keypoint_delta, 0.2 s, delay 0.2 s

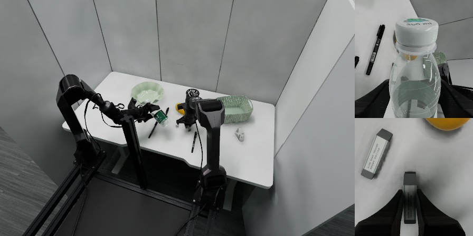R 59 918 787, -7 98 19, 94 0 33, 15. L -120 807 791, 74 40 54, 47 -88 0, 59. Camera 945, 0 74 68, 100 0 0

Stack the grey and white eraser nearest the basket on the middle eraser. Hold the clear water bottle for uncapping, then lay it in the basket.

R500500500434500476566500524 L503493501494499501513475505
